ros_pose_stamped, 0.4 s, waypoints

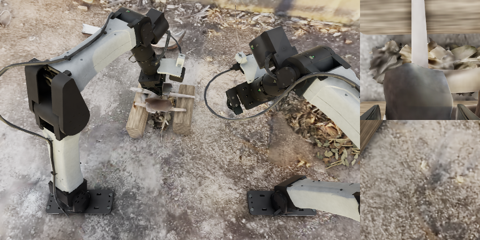R 259 -183 198, 34 17 -92, 44 -90 0, 97. L 348 66 137, -2 -24 -97, -99 13 -1, 53. Camera -80 -6 711, 46 1 -89, 1 -100 -1
right_pose: {position: {x: 0.2590, y: -0.1829, z: 0.1982}, orientation: {x: -0.956, y: -0.220, z: -0.191, w: 0.045}}
right_gripper: {position: 0.0973}
left_pose: {position: {x: 0.3479, y: 0.0657, z: 0.1373}, orientation: {x: 0.653, y: -0.748, z: 0.082, w: 0.087}}
left_gripper: {position: 0.0527}

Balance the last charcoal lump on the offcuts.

right_pose: {position: {x: 0.2591, y: -0.1829, z: 0.1983}, orientation: {x: -0.955, y: -0.220, z: -0.191, w: 0.045}}
right_gripper: {position: 0.0980}
left_pose: {position: {x: 0.3361, y: 0.0813, z: 0.2220}, orientation: {x: 0.707, y: -0.678, z: 0.158, w: 0.123}}
left_gripper: {position: 0.0595}
